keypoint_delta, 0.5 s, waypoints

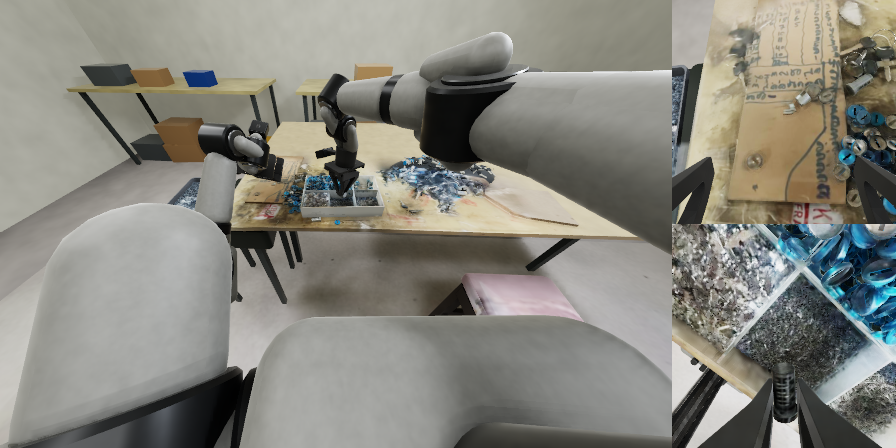R 19 344 477, -8 100 -6, 73 10 67, 14. L -225 302 529, -12 66 74, 98 20 -2, 89. Base. Camera 418, 0 71 70, 100 0 0

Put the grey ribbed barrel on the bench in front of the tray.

R464498440534505522500496529 L500500500500499500500500500 B500500500
